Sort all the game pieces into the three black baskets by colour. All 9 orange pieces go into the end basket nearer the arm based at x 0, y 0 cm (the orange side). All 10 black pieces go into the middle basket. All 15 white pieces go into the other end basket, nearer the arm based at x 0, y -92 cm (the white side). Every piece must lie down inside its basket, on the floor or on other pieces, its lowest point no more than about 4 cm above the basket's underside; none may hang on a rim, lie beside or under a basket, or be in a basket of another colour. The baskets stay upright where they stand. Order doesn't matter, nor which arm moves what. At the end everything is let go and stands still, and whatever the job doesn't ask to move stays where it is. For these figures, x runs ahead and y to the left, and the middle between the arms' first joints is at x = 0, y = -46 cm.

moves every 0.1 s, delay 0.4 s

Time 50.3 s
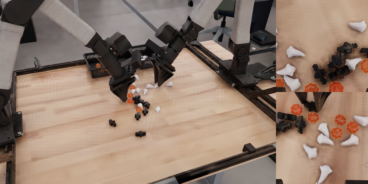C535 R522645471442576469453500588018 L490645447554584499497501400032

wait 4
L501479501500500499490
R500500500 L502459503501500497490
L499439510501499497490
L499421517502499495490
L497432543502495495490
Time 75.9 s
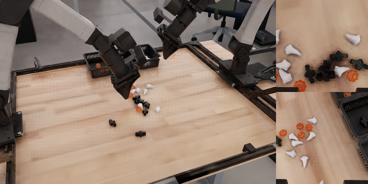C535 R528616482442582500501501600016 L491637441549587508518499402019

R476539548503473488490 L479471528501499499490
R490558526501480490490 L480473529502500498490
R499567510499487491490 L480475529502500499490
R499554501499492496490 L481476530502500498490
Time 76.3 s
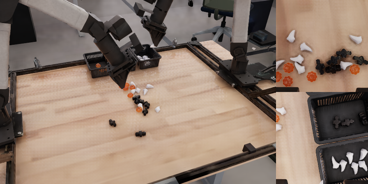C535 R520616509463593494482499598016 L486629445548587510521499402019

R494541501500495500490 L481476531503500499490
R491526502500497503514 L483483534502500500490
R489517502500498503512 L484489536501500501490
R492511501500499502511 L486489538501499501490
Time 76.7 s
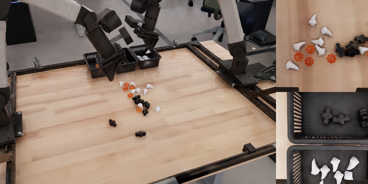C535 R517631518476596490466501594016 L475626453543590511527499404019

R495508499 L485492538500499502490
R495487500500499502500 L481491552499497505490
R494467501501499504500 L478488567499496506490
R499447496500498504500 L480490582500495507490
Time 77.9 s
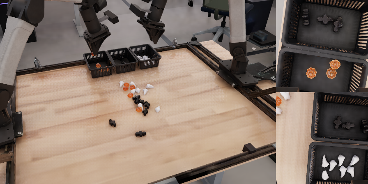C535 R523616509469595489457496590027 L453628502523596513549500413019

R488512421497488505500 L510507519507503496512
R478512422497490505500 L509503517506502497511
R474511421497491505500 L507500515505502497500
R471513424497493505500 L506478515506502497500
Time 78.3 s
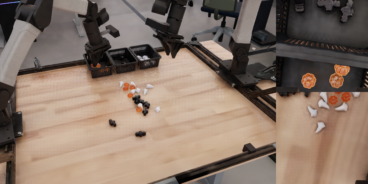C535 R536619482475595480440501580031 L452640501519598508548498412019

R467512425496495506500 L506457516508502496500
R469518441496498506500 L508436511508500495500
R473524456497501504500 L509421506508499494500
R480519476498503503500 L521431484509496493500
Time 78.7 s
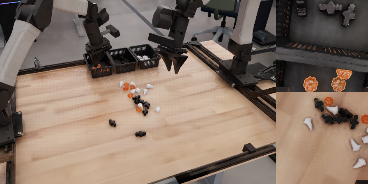C535 R535623456478594472426502567031 L453640502520598509548499412029

R483511488499504503500 L533448463509493492500
R485503493499503504500 L545474442507490492500
R486501494499503504500 L555494439507487490500
R488501495499502503500 L558504446508484489500
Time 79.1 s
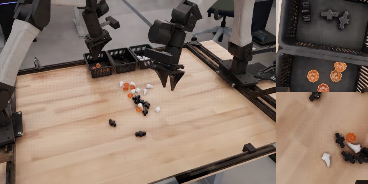C535 R529628438478592468421502561031 L453628503521597511549500413029

R489502496499502503500 L557504454510481487500
R491502496 L558501462512481486500
R495503498 L560500465512482486500
R498502499 L555504481511485486500
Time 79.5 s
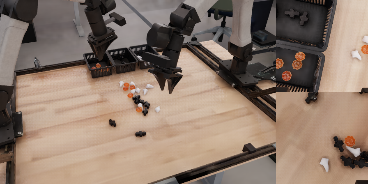C535 R527630437477592469422502563031 L463622479521597512553499415029

L547510496510488487500
L533506509508491489500
L522503517506493492500
L517501515505496494500
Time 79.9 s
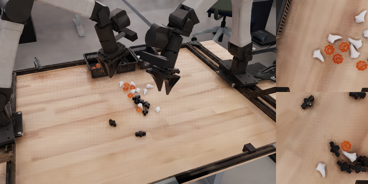C535 R525630436474591468423500564031 L476628459521596519563501422029

L515500512504498495500
L514499512504499495500
L513499511503499495500
L512499509503499496500
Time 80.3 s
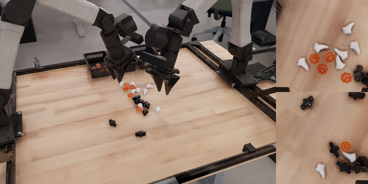C535 R525630436474591468423500564031 L482631456525594525569501427029

L509498507502500497500
L507496505502500497500
L505495504
L502496502
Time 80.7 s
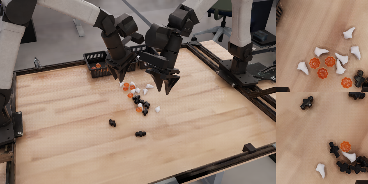C535 R525630436474591468423500564031 L484631458526593527570501428029

L501497501
L500497500
L500497500
L499498499
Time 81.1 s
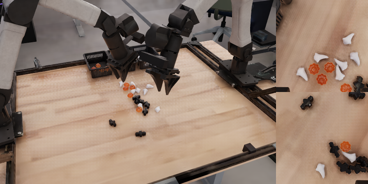C535 R525630436474591468423500564031 L486631459528592528570500429029

L499499499
L498499499
L498499499
L498499499
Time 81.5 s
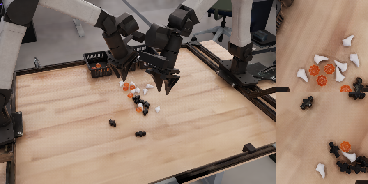C535 R525630436474591468423500564031 L486631459529591529570500429029

L499499499
L499499499
L499499499
R494499493499499501505 L501498503503500498505
R488497487499498502505 L504497508506500496505
R485503482499497502500 L507502512509500493500
R486511482499497501500 L510506514511500491500
R493527490501498499500 L510520512509500491500
R498539497501499497500 L511531510506500492500
R499530500 L510524508505500494500
R500519501 L509517507503500496500
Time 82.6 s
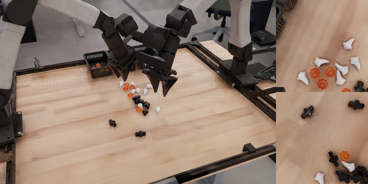C535 R521630432473590467422499563036 L487632461531589532570501429034

R500508501 L506512504
R500504501 L502512502
R501505502 L500513500
R502505502 L498514499
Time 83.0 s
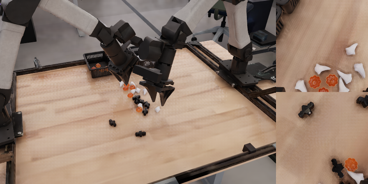C535 R520638430476592469421501562036 L488637463537585537571500429034

R502503502 L497513499
L496510498
L498505499
hold
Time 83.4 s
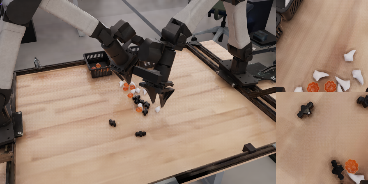C535 R520640430475591468421500562036 L490637464540583538571499429034

hold
hold
hold
hold
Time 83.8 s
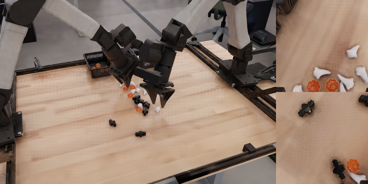C535 R520640430475591468421501561036 L489640463538585537571500429034

R501504500 L500504500
R501509500 L501509500
R501512500 L500512500
R499513500 L499514499
R498512499 L499511499
R498510499 L500507500
R499507499 L501503500
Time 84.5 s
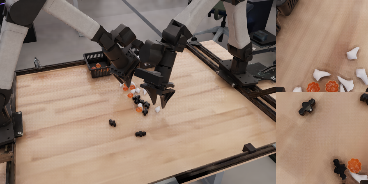C535 R521641430476591467421501561036 L490641464538584538571500429034

R499505499 L501502500
R499504499
R499504500 L499502499
R500504500 L499502499
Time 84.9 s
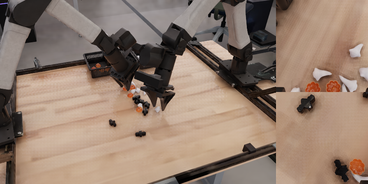C535 R521644430476591467421501561036 L489644464538585538571500429034

R500503500 L498503499
L499502499
L499502499
hold
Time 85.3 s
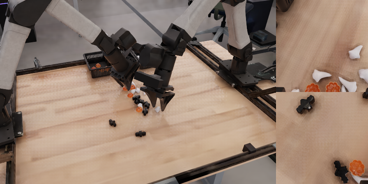C535 R521644430475591467421501561036 L490644464538584538571500429034

hold
hold
hold
R499500500500501501464 L500500500500501500466
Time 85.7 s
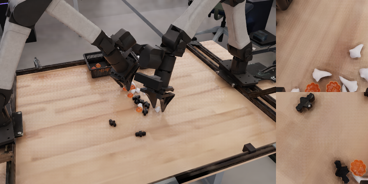C535 R521645430476591468421501561036 L490645464538584538571500429034

R499500500500501501464 L500500500500501500466
R499499500501500501478 L500499500500501500480
R500500501501500500486 L500500500500500500481
R501500502501500500486 L500500500500500500481
R501500502501501500486 L500500500500500500481
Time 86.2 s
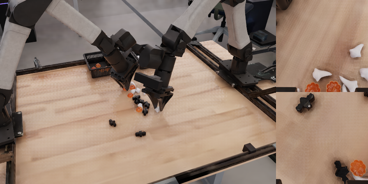C535 R521645430476591467421501561018 L489645464538584538570500429021

hold
hold
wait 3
R500479500499500501490 L502478499501500499490
R498458500 L504456499501500497490
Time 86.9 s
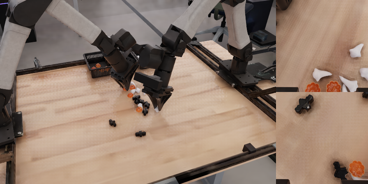C535 R520645430475591468421500561014 L489645464538584538570500429020

R499438511499501502490 L497433503501502497490
R495421518498501504490 L494410510502504496490
R495433544498504503490 L482413533503508494490
R499455570500506499490 L467430554504510495490
R502478587503509495490 L450467566501513500490
R504490591504509493490 L443496566498517504490
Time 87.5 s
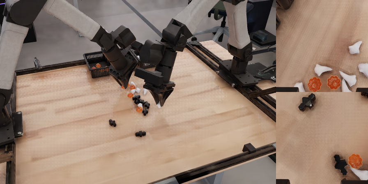C535 R522638431476592469422501562014 L488639463537586536570501428020

R501493585503508493490 L449502562497521503490
R495490581502507495490 L457500560498523501490
R491488580501508497490 L470510556501522498490
R487488580501508498490 L480520553504521496490
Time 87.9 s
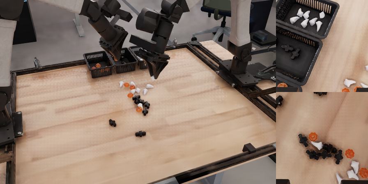C535 R517623454470592473431499572014 L477619484544581540567501426020

R489490581501508497490 L490539529501517497490
R492491581501508496490 L499553510499513499490
R492492581501507496490 L507541499499509498490
R492492581500506497490 L510527499501506497490
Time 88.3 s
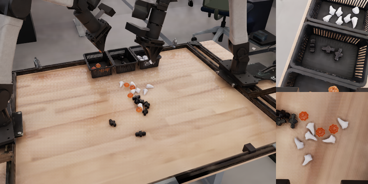C535 R516622484472594481444500583014 L460623507547582533557501418020

R488512572501505499490 L510508504503504497514
R485531563502504500490 L508505502502502498512
R492549535500500498490 L506501499500502499512
R493556515499497498490 L505497498
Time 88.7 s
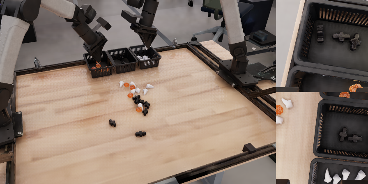C535 R512620513473595487458500591014 L456639512549583526548498412020

R492541504500496501490 L505474500502502498500
R491527502501496503490 L506451501503501497500
R489513503502497505514 L505431497503503497500
R488505503502497505512 L505412494504505497500
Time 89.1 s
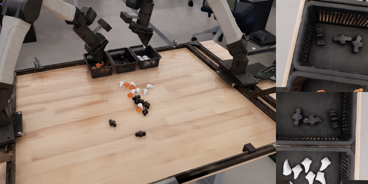C535 R511631532476597489466502594014 L457641513551582527547500412031

R490500502501498504512 L509420467503513498500
R493497501500498503500 L512440437500520501500
R493476501501498504500 L515469411497529504500
R493455502502498505500 L516492400494534506500
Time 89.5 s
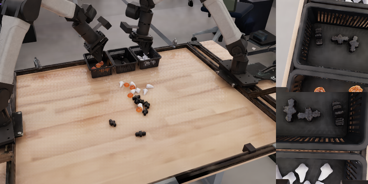C535 R512640532477597489465503594022 L457635512550583525546499411031

R495435499501497506500 L514502403495538507506
R496418496501496508500 L510500410497540506506
R500428470500494510500 L510493415501541505505
R504447443497493510500 L511489417503543503500
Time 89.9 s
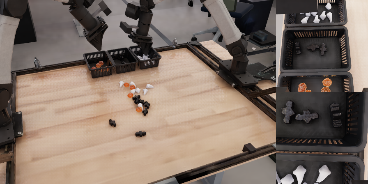C535 R511640532477597489465502594026 L461619497554582518528502404031

R509474419494490509500 L512490419504543503500
R508492409492488510500 L511493421504541504500
R503501413492487512506 L510497423504538504505
R498500421492488515506 L509498424505536504505
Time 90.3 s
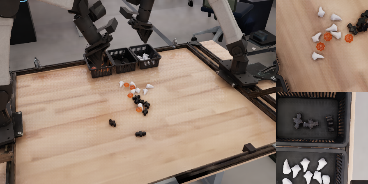C535 R510622530471595491463498593026 L466623467548587492487498401037

R492496424493489518507 L509501429505530503500
R490494423492490519500 L511504434505525501500
R489497425492491517500 L511509452504515500500
R487502427492493515500 L512513468504508498500
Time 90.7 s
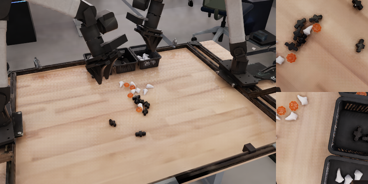C535 R518622502472594480450504586030 L471625441536590474445498416040

R483508444494497513500 L511507487503502496500
R481512459495499511500 L509503499503498497500
R480505479496502509500 L506499503502497498500
R482500492498503507500 L505497503502497499500
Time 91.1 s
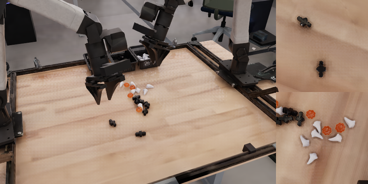C535 R520626477467590471438503579033 L474629418523592467423496436042

R487498498499502505500 L502497503
R492498499499501503500 L502497502
R494498499 L502497502
R495499499 L502497501
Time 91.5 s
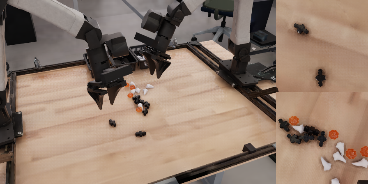C535 R518631464462586465435502576033 L476631416524592468422499437042

R496499499 L502497501
R497499499 L503497501
R498499499 L503497501
R498498499 L503497500
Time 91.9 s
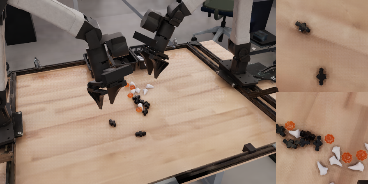C535 R517630464459585466437501577033 L475631416524592469423499436042

R499498499 L502498500
R499498499
hold
hold
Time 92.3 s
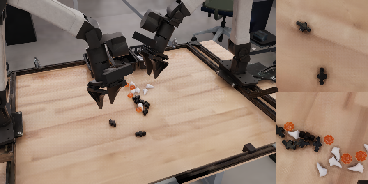C535 R516631464459584466437501577033 L476631417525592470424499435042

hold
hold
hold
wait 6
R493499496500501501500 L503501496
